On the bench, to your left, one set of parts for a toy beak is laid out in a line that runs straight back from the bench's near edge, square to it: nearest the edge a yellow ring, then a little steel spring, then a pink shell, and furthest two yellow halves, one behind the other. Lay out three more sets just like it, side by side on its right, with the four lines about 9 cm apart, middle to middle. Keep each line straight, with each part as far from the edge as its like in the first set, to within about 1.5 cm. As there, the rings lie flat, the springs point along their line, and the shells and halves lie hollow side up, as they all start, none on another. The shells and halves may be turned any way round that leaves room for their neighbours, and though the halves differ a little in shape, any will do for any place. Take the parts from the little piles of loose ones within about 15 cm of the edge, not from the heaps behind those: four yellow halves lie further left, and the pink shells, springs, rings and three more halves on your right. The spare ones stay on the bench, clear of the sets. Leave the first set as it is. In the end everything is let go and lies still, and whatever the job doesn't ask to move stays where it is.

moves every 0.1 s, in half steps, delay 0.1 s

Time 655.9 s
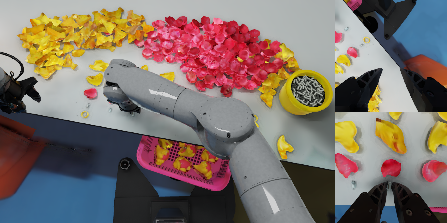C572 R465713318500600500598500482013e529625280 L385684314500600500423500436043e380602237

R520440499502492500505
R548446493504486502500e579492517
R573458487506482502500e603496513
R599482474504476502500
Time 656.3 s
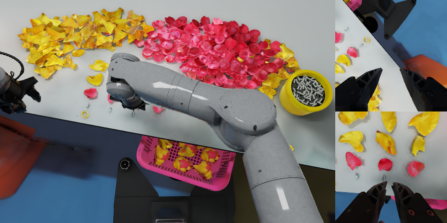C572 R472702316500600502599500489017e542621283 L385684314500600500423500436043e380602237

R614494471506468500500
R624500468506464500500
R624502468508462501500
R626502468508462501500
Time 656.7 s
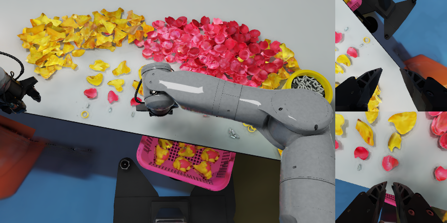C572 R495700311499600507599500513017e567619281 L385684314500600500423500436043e380602237

R628504464506460502500e627468448
R626502464508460501500e622472432
R628502464508460501500
R626504462504462504500
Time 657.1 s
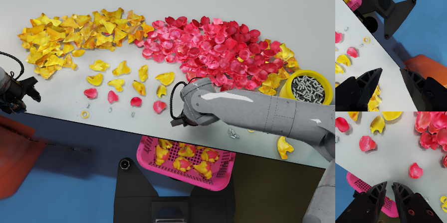C572 R520701305495599513590499543017e592615269 L385684314500600500423500436043e380602237

R628506460504464504500
R624506460504470504500
R618504460502474504500
R602502467500478502500
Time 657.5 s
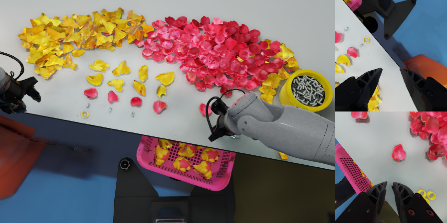C572 R544701299488598515576499566017e611611249 L385684314500600500423500436043e380602237

R590504470498484502500
R567502478500490502500
R553500485502494502500
R526500492
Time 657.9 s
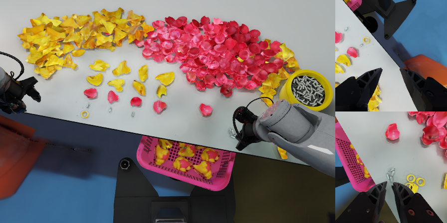C572 R560702294485598514567500574017e618606234 L385684314500600500423500436043e380602237

R508500497
hold
hold
R496510500
R496522502
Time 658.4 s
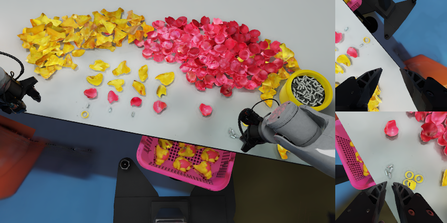C572 R563702293484598515567500574017e619605231 L385684314500600500423500436043e380602237

R494536500498498500500
R494542500
R494540502
R496534500
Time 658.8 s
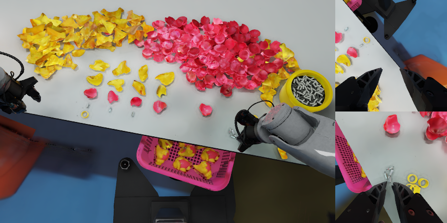C572 R562709294484598514566500575017e618607235 L385684314500600500423500436043e380602237

R496526500
R496520498
R498512498500498500483
R498506498500498500483
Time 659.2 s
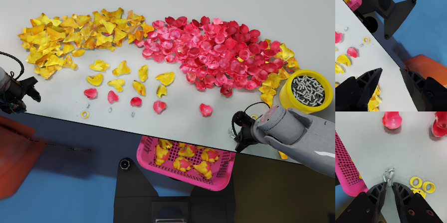C572 R561713295484598514566500575012e617609237 L385684314500600500423500436043e380602237

R498502498500500500495
R500502498500500500495
R500502498500500500495
hold
